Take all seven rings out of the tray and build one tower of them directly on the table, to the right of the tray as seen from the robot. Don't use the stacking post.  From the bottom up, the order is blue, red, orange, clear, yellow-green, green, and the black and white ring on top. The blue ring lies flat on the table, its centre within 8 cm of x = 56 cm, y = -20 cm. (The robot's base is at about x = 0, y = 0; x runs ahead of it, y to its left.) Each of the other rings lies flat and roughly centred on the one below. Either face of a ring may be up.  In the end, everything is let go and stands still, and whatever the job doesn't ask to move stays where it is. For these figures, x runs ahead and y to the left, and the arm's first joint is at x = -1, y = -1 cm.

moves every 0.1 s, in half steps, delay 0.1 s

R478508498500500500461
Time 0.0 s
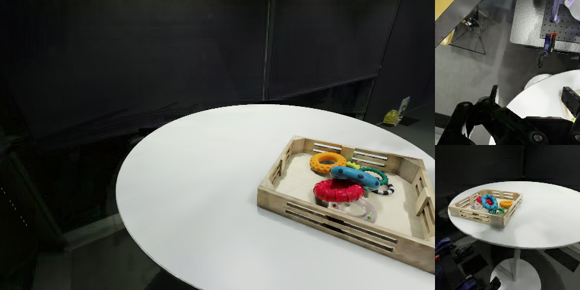C528 R662501356524597491422513438088e672438245

R458516497502502502461
R430526494501502504462
R410534492503502505472
R412534495503502505481
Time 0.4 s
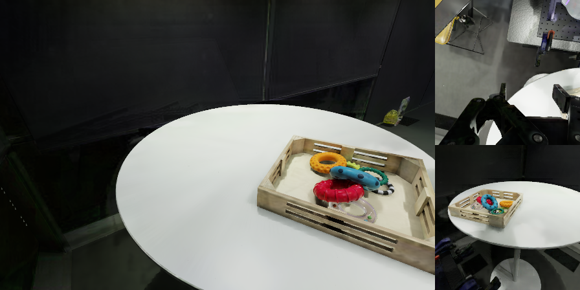C528 R658502355523597491422513439068e672438245

R410536494505504507490
R408536494505504507500
R404536493505506509500
R424530493503504507500
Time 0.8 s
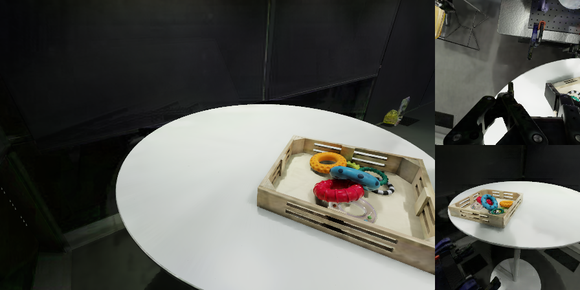C528 R644507354521597492421512439048e671438247

R422530494505504507500
R418532494505506509500
R406536492505506509500
R422530492503504507500
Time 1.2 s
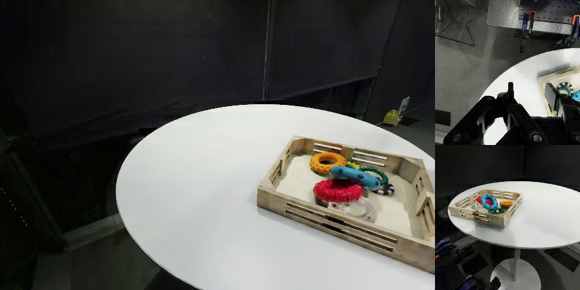C528 R635511353519598493420511440048e670437248

R420534492503504507500
R416536493505506509500
R408540492504506511500
R424532493503506509500
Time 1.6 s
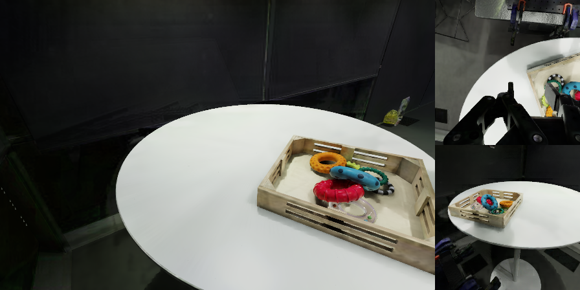C528 R623516352516599494419509442048e668437250

R422534492503506507500
R418534492505506509500
R406540492505506509500
R422534490503504507500
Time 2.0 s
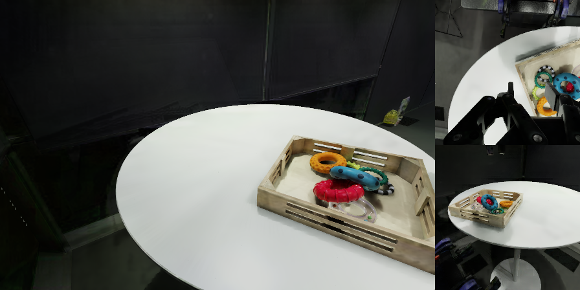C528 R611521351512599495418507444048e666436253

R422536490503504507500
R418538492503506509500
R410542490502506511500
R424534491503506509500
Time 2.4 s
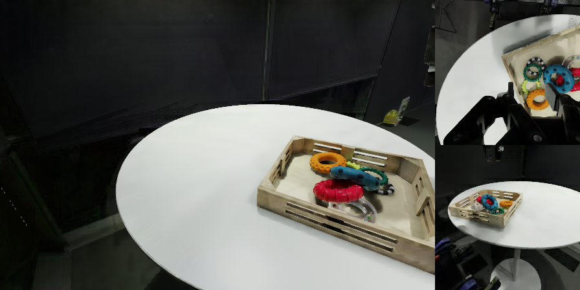C528 R600526350509600497417506445048e663435256

R422538490503504507500
R419540490503506509500
R411546488503506509500
R427540489501504506500
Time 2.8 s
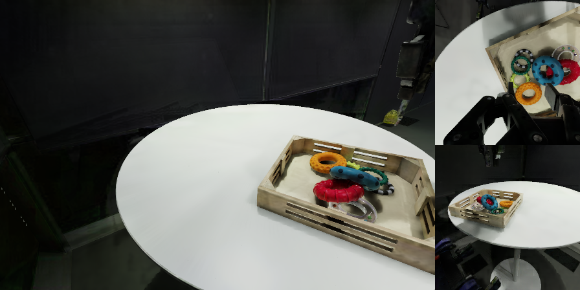C528 R589532349506600498416504446048e660435260

R427544489501504506500
R422546490501504508500
R418548492501506508500
R432540492501504506500
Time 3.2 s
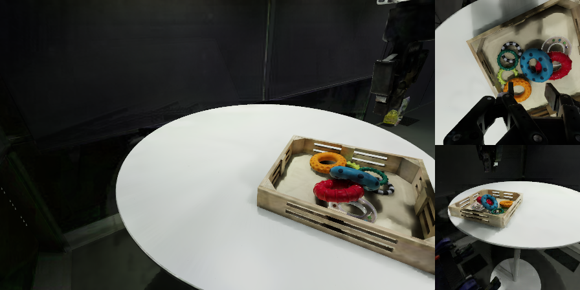C528 R579538348503600500415503447048e656435264

R440538494499504506500
R448534497499504504500
R454530498499504504500
R456526498
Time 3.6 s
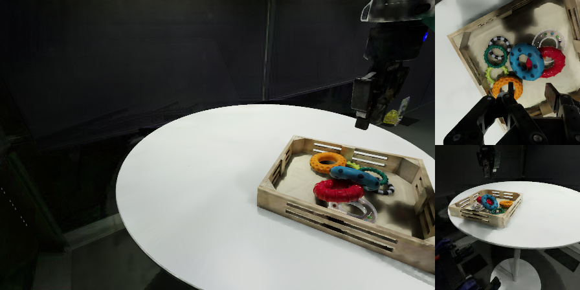C528 R572545347502600500415501448048e652435269

R462522497
R468518498
R474516499
R478516500
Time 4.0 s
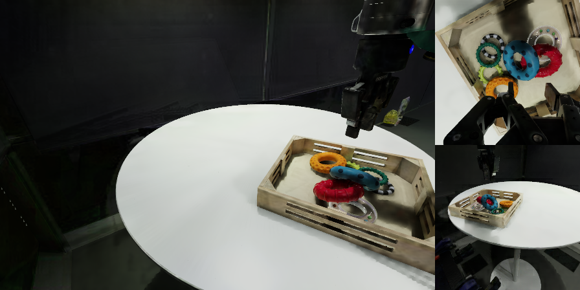C528 R568549347501600499414501448048e649436272

R480516500
R480516500
R482512499
R484508499
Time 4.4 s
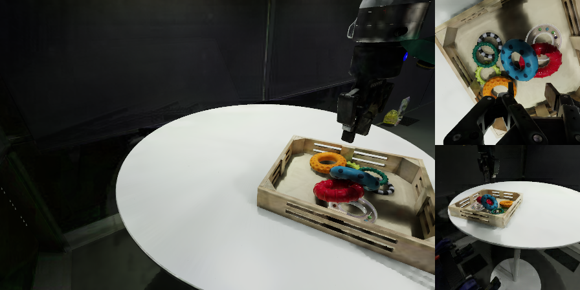C528 R567551347501600499414500449048e648436273

R486502500
R488500500
R488498500
R488498500
R490498500
